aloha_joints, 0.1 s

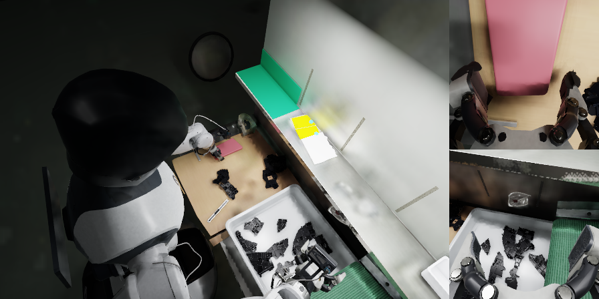R joints -85 -74 122 -127 -48 -27 61, 460 -356 345, 93 24 -26, 26 -97 2, 120. L joints 85 -74 -87 -98 74 11 -72, 403 325 23, 37 6 -93, 11 -99 -2, 97. Camera 119 -349 1156, 24 50 -83, 90 -44 0
[1.476, -1.287, -1.515, -1.714, 1.288, 0.184, -1.259, 0.81, -1.488, -1.298, 2.129, -2.210, -0.845, -0.464, 1.057, 1.00]

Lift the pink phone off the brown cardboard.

[1.469, -1.287, -1.508, -1.686, 1.286, 0.182, -1.237, 0.81, -1.488, -1.298, 2.129, -2.210, -0.845, -0.464, 1.057, 1.00]
